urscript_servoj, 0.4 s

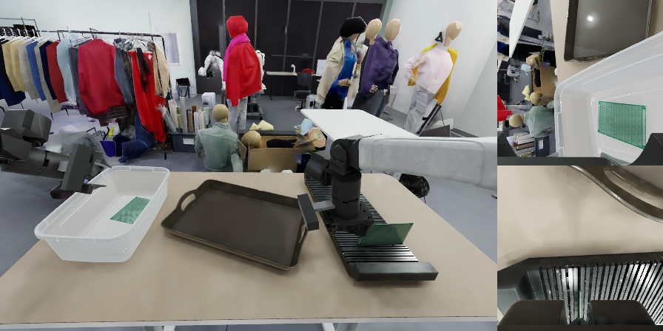R joints 28 128 111 -75 15 -62, 397 -288 79, 9 -24 -97, 100 2 9, 1. L joints 6 106 83 -23 38 104, 518 383 163, 60 -57 -57, -61 14 -78, 48. Camera -16 17 477, 89 -4 -46, -3 -100 3
servoj([0.4844, 2.2329, 1.9324, -1.3033, 0.2598, -1.0848]) # right
rq_move(252) # right
servoj([0.0968, 1.8545, 1.4541, -0.4039, 0.6704, 1.8213]) # left
rq_move(90) # left

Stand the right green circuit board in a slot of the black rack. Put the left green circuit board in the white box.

servoj([0.4596, 2.2274, 1.9109, -1.2814, 0.1997, -1.1216]) # right
rq_move(255) # right
rq_move(88) # left
